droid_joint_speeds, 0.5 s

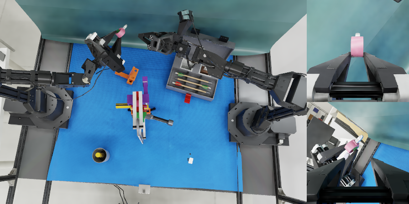R joints -23 -1 11 -26 3 77, 222 34 365, 42 87 -24, 51 -45 -74, 41. L joints 10 -16 38 -82 -58 111, 231 140 334, 92 -39 -9, -34 -63 -70, 19. Camera -195 -21 1047, 25 1 -97, 8 -100 1

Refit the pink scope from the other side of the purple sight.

[0.00, 0.48, -0.95, 0.16, 0.81, 0.40, 0.37, 0.16, 0.31, -0.21, 0.19, -0.39, 0.14, 1.00]
